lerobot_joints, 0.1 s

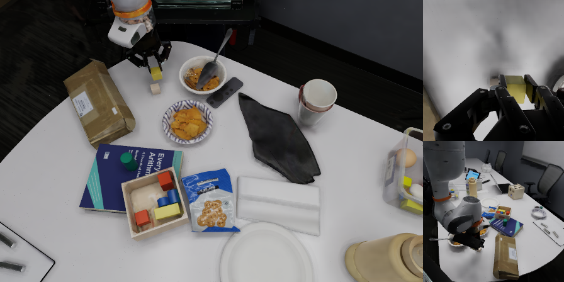R joints -13 22 6 -161 -1 182 -26, 335 -27 76, -3 4 -100, -30 95 4, 30. Camera 922 167 732, -45 -2 -89, -2 100 -1
{"j1.pos": -13.0, "j2.pos": 22.0, "j3.pos": 6.3, "j4.pos": -161.0, "j5.pos": -0.5, "j6.pos": 181.5, "j7.pos": -25.6, "grip.pos": 34}

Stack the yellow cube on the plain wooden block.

{"j1.pos": -12.3, "j2.pos": 25.9, "j3.pos": 4.9, "j4.pos": -157.1, "j5.pos": -0.3, "j6.pos": 183.2, "j7.pos": -25.5, "grip.pos": 0}
